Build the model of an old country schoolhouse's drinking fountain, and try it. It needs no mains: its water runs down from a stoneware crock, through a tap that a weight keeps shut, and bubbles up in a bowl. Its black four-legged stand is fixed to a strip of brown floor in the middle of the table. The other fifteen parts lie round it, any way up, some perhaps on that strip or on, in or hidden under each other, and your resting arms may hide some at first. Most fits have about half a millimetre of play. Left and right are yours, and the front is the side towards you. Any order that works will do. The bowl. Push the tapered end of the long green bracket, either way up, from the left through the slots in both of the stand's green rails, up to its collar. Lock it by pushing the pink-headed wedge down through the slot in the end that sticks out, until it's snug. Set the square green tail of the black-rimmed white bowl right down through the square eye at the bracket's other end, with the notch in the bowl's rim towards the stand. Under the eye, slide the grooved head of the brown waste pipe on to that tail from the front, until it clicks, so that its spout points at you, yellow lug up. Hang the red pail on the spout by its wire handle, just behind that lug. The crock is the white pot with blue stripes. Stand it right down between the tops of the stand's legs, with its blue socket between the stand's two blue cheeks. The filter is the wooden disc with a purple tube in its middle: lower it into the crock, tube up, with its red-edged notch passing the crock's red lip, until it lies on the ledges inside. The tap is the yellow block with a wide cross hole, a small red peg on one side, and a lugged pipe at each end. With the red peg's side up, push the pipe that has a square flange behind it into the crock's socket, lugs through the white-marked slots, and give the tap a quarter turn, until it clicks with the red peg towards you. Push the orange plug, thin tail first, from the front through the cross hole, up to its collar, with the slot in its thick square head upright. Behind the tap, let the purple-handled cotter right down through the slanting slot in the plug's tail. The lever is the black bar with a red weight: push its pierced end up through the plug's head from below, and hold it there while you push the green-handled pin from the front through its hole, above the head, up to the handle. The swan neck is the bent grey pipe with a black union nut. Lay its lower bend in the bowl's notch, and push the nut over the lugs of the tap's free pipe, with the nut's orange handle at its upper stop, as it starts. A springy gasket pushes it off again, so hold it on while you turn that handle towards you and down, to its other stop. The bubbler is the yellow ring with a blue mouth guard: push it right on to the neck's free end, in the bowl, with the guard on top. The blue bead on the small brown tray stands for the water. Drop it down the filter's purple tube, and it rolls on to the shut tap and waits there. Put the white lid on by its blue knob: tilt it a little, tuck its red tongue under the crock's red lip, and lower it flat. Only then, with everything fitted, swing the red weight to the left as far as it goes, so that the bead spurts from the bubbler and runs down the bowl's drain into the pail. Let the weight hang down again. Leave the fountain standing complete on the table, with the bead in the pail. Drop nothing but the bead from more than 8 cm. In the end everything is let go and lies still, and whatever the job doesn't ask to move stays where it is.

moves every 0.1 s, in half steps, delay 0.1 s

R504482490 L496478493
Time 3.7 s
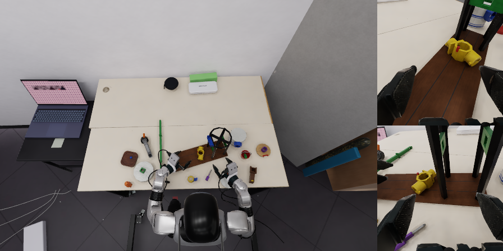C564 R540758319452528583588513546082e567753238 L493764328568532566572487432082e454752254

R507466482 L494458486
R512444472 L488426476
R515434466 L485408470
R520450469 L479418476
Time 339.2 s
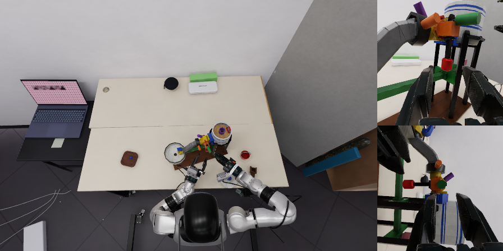C564 R531721317428508569493400504027e590696252 L516737320542472586588489453037e459754253

R540516478500522525500 L456436495490492498500
R541518474500524528522 L441442505483486497500
R540516472498524527522 L432448513480480494500
R529512478500518520513 L445464515483482497500
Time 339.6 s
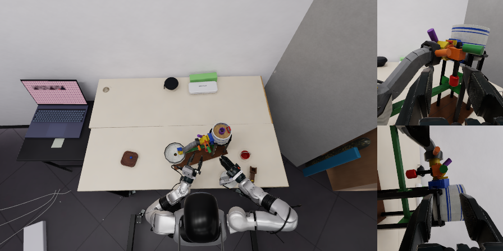C564 R538723313438498579509401504047e591699247 L507727320535478591591484461037e454752254

R530514479498518521500 L439474518480480497500
R534518478498520524500 L430480523476478498500
R530516479497516520500e499492504 L440486519480482500500
R531518478497518523500e500492511 L439490518477480500500
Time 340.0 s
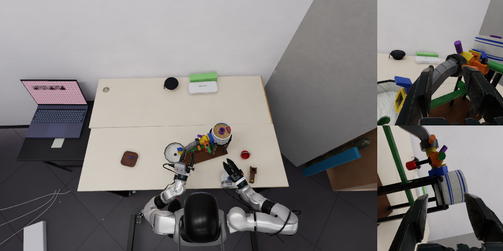C564 R544727310449493586522403505049e591700245 L497722323524488596594480474037e451749258

R533506479501520527500 L428494520475474500500
R524492488507516521500 L442494515480480500500
R534510483500520523500 L438500513477480500500
R538520479495522527500 L428502512475476500500
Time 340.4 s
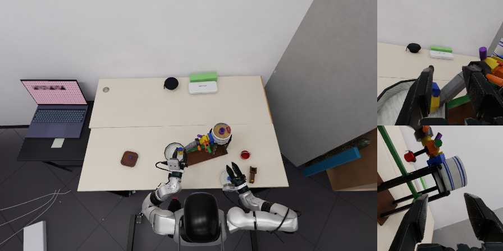C564 R548727307458485589534406500049e591699248 L487722325511500599597478489037e449746262

R533522482493518521500 L440498511480480500500
R538524482491520523500 L435506508479480498500
R541526479493524527500 L425510509477476497500
R534524483491518523500 L438506508483480497500
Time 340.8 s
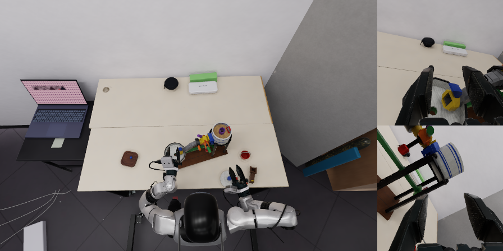C564 R553731304470482594548412498049e591701251 L475722326498512599598478504037e445742263

R538524482491520523500e504518504 L439508506483482494500e470474493
R547526479493524527500e504522496 L429512505482480496500e465472484
R545530481494526534500 L414520503479476496500
R544518488498524535500 L414522500480474494500
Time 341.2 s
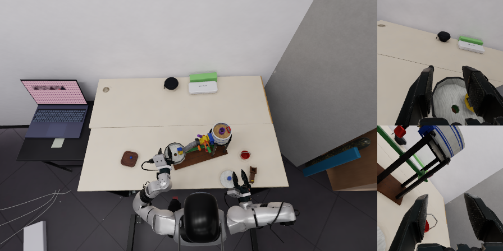C564 R560739299486488598561421499049e592705252 L465724326488522597596479517037e440738261

R544508493504524535500 L418528499483476494500
R538500502508522537500 L422530498484478496500
R538510499504522535500 L428534498486480497500
R538514499501520535500 L429532496487480498500
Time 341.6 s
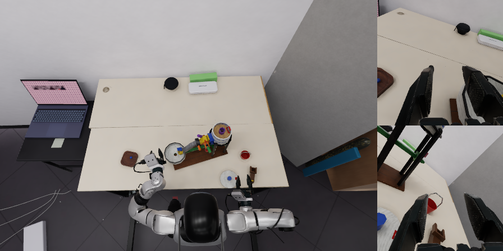C564 R569744297505490599577438490049e593711246 L452732325476534591593481532037e436736255

R540526495493518535500 L434534495486482500500e486490472
R540536489488518534500 L435536494486482500500e488490473
R537542489485516534500 L438536494489484500500
R536548485483516534500 L441536494489484500500
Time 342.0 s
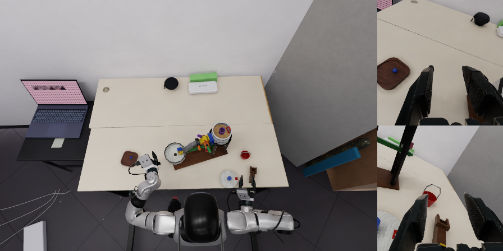C564 R574748296516495599586452484049e593713245 L444739324470542586591484539037e435736251

R534550486481514532500 L442534495490484501500
R531550486481512532500 L445534495489484503500
R528548486481510529500e500508480 L448536492489484503500
R527546488481510529500e499508479 L449538491489486503500
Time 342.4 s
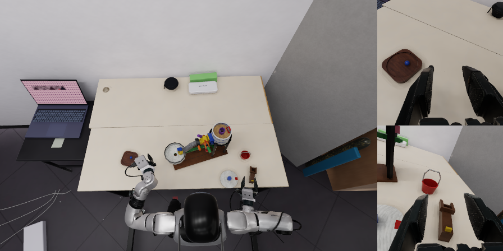C564 R578755295522507597593468481049e593716243 L437746322464548580588488547037e435736247

R526540495486510528500 L452538491490486501500
R521532502490506527500 L456536492490488501500
R520538495487506524500 L459534492490488501500
R518538493486506522500 L459536492489488500500
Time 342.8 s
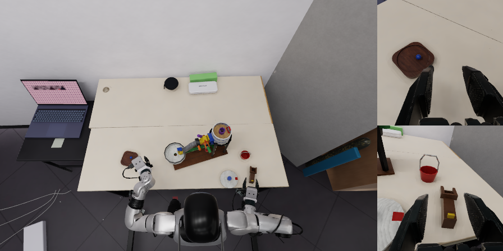C564 R582761295524518595596483479049e593717241 L431753321459553574585492552037e435737246

R517538495486504520500 L459536492489488500500
R516536493486504520500 L460536494490488501500
R516536493487504518500 L462532495491490503500e507510501
R514534492487504518500 L465530498493490501500
